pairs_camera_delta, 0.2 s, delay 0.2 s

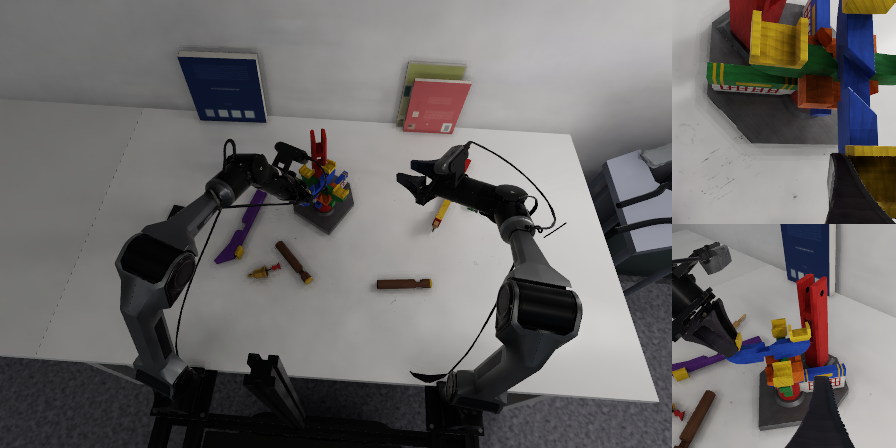R 160 -115 876, -77 -36 53, 63 -58 51, 49. L -82 -70 965, 41 18 89, 80 39 -45, 26. Camera 948, 2 -51 -86

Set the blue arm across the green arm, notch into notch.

R: position x=+0 y=+0 z=+0 rotation rx=+0.1 ry=+0.0 rz=+0.0 grip=+1 | L: position x=+4 y=+5 z=+0 rotation rx=+4.3 ry=-5.8 rz=+3.7 grip=-26
